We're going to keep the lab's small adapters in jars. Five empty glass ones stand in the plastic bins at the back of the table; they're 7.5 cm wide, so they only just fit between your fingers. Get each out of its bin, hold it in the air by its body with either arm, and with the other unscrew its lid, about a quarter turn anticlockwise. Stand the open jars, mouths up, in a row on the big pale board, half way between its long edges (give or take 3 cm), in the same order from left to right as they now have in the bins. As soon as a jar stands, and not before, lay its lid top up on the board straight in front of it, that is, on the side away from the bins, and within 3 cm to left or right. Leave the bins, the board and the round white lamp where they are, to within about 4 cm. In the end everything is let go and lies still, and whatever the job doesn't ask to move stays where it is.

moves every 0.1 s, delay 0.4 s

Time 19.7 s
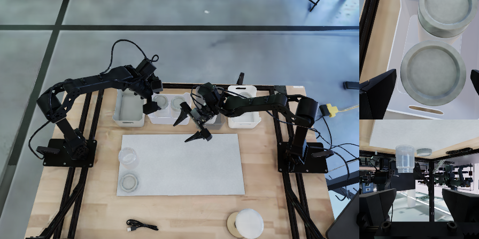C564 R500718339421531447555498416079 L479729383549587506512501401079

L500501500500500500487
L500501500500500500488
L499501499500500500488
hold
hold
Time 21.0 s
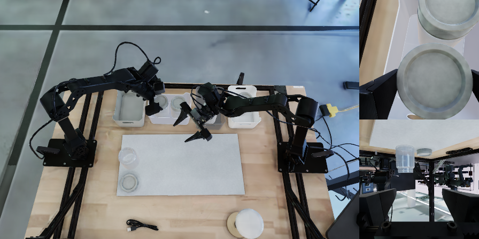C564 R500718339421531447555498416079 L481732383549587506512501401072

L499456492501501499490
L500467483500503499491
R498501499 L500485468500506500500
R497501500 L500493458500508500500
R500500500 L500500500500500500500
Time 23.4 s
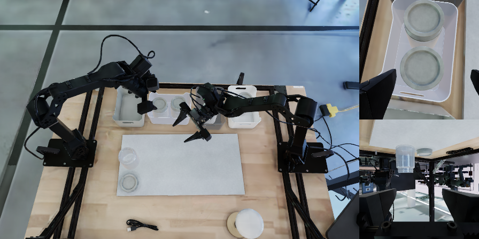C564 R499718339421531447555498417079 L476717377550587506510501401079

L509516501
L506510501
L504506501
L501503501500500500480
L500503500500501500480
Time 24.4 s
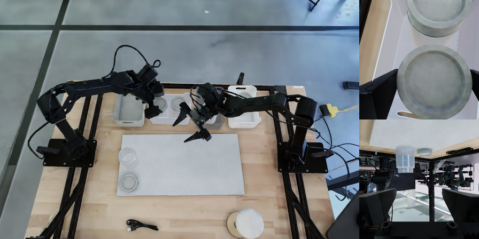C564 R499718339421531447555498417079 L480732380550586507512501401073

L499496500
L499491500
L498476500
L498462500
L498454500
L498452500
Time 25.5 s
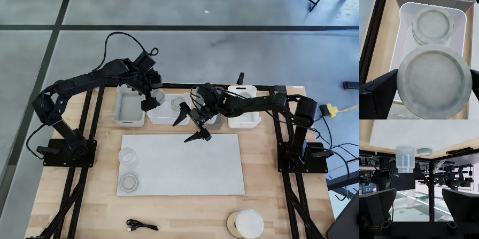C564 R499718339421531447555498417079 L479713380549587507513501401073

R486507499 L501500441500512499490
R483508499 L501503438500513500490
R482509499 L502504442500512499490
R482509499 L502507447500511499490
R483508500 L501509449500510499490
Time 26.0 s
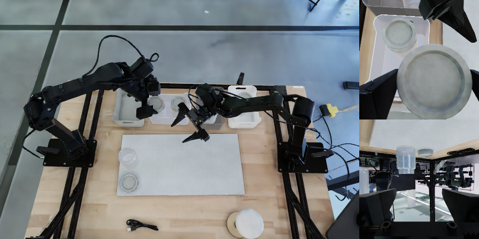C564 R497720339421531447555498417079 L479706362550587500500501400073

R488505500 L501506464500507499490
R493503499 L501504477500504499490
R497501500 L501500492
L501498498
L500497501
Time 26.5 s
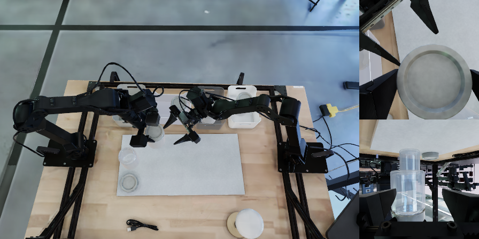C564 R489724339421531447555498417079 L479710335549587491480501402073

L500498500
L501498499
hold
hold
hold
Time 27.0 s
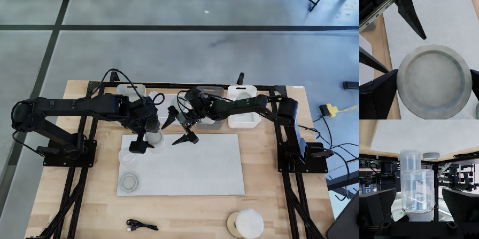C564 R487725339421531447555498417079 L479711332549586490478501402073

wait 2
R495500497
R491500495
R484499490
R480501487
R480500486
R483501488
R487501490
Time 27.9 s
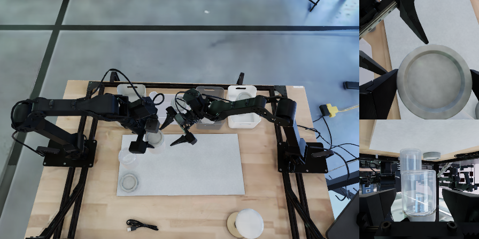C564 R485725337421531447555498416079 L479710331550586490478501402073

R489500492
R493500495
R495499497
R497499498500500501484
R499500499500500500484
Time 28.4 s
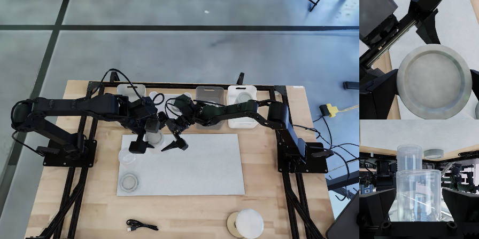C564 R476725332421531447555498416079 L479710331550586490478501402073

R500501500500501500489
R500501500500500500489
R500501499500500500489
hold
hold
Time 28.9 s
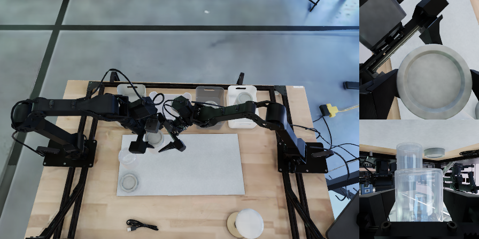C564 R474725331421531447555498416075 L479710331550586490478501402073

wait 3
R500500500500503500490 L499500501500496500490
R500500501500507500490 L500499501500492500490
R500501501500514500490 L500500501499484500490
R499501502500519500490 L500500502499477500490
R499501502499522500490 L499500503498473500490
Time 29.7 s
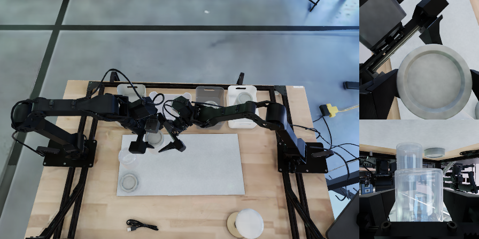C564 R475725330420531448554498416075 L479710331550586490478501402073

R499501504499523500490 L499500503498472500490
R499501503499523500490 L500500501499473500490
R499501502499522500490 L500499501499473500490
R499500502500523500490 L499498502499473500490
R500500504500523500490 L499498502499473500490
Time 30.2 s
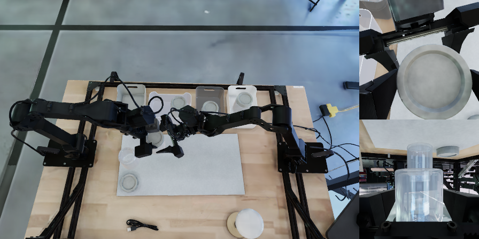C564 R474725331409531472529499404075 L479710332550586506511501401073

R501501503499517500490 L500497501499480500490
R500501501499510500490 L500497500499488500490
R499503501500504500490 L499495501500495500490
R499505500 L499493501
R499504501 L500494501
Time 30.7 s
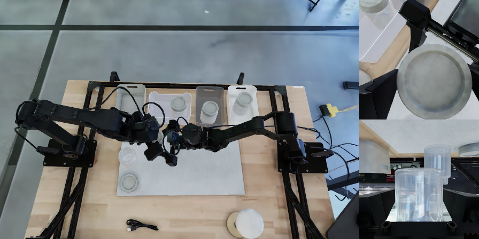C564 R474727332406532509491500400075 L479709332542586528554500416073

R499501501 L500496500
hold
hold
L499502500
L499502500
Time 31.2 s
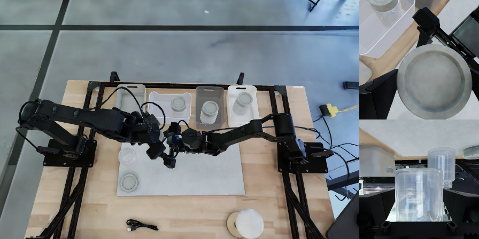C564 R474729333406532514485499401075 L479706333541586530560499420073

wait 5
R498502497500496501490 L499502493500497500490
R496506494500493500490 L498503486500494500490
R492512487500484500490 L497507468499486500490
R489516483501478500490 L495510456498480500490
R488520479501474500490 L494512448498477500490
R488520478501473500490 L493513447499476500490
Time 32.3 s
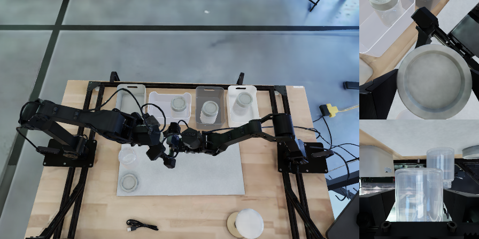C564 R473730332406532511488499401075 L478707331539586532562500422073

R491521484501479500490 L493519452499478500490
R494522487500485500490 L494524458498481500490
R496518495500494500490 L498533476499489501490
R499513498 L500539489500495500490
R500507500 L501542498
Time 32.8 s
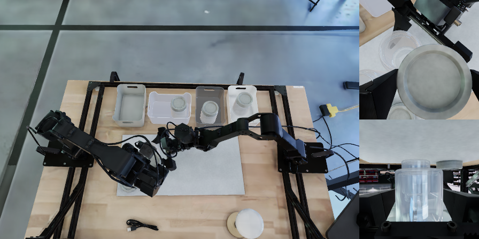C564 R468738323409531474527499404075 L475712308526587543585500448073

R500505500 L500540499
R500503501500500499514 L500529499
R501503500500500499506 L501519500
R501503501500500499505 L501508500
R501503500 L500503500
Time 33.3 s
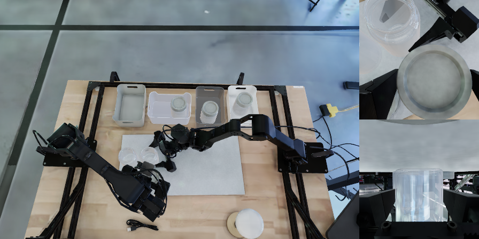C564 R466744321411531466535499406075 L474730300519587546592501461073

R501502500
R500503500
R500502499
hold
hold
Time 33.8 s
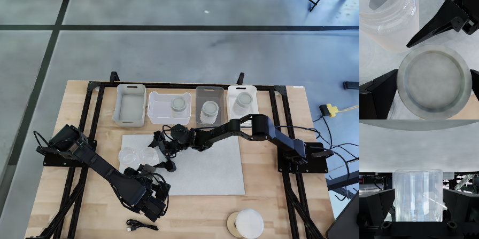C564 R466744321411531466535499406079 L474737300519587546592500461073

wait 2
R504495501 L501506499
R508489503 L501513499
R513480506 L500523499
R517474507 L500528499
R520468508 L500526500
R520464509 L501522500
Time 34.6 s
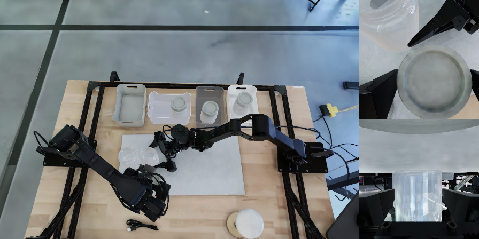C564 R467744321411532466535498406079 L474738300519587546592500461073

R519464508 L501515499
R519465507 L500510500
R514475505 L499505500499500501514
R509484504 L499503500500500501508
R504493502 L500502500500500500506
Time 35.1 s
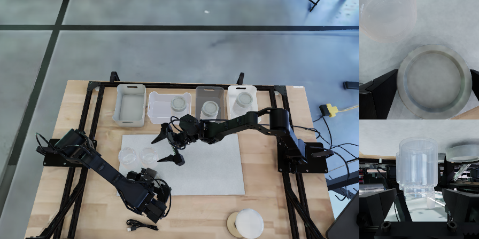C564 R476729324411531466535499406079 L474749299520587546592500461073

R501498500
hold
hold
hold
R503500502 L500494499
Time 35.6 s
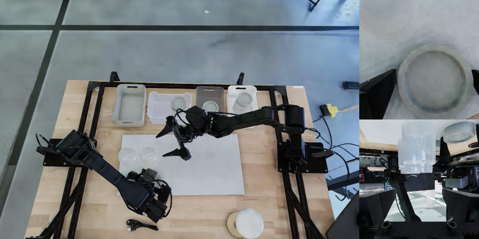C564 R481719326411531466535499406079 L474752299519587546592500461079

R507500504 L499490500
R514500507500502500500 L500477500
R520500510 L499468501
R525500513500503500500 L499458501
R527500516500503500500 L499454501
R528500516500503500500 L500452503
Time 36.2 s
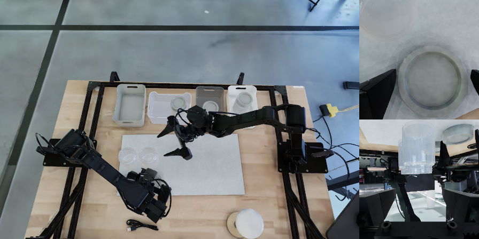C564 R483720327411531466535498406079 L474749299520587545592500461079

R529499516500503500500 L500453506500502500500
R529499515500503500500 L504464519500508500500
R529499515500503500500 L507474531501513500500
R528501514500503500500 L511487544502519500500
R526500514500503500500 L512495551502522500500
